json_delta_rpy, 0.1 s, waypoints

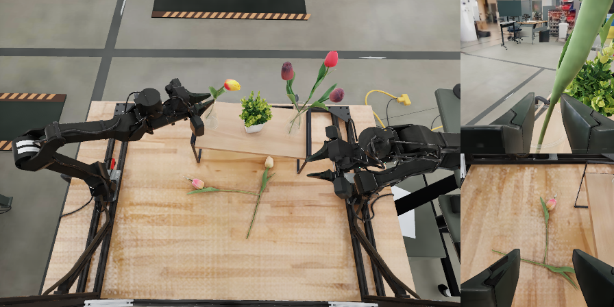R -19 -210 304, 0 81 -58, 100 0 0, 40. L 203 77 300, 48 -87 -9, -87 -48 -3, 20. Camera -310 14 1014, 42 -1 -91, 1 -100 1

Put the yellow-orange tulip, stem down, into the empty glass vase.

{"right": {"position": {"x": 0.4, "y": 0.1, "z": 1.0}, "grip": 0.50}, "left": {"position": {"x": -12.5, "y": 23.2, "z": 3.2}, "rotation": {"roll": 0.0, "pitch": 0.2, "yaw": 0.1}}}
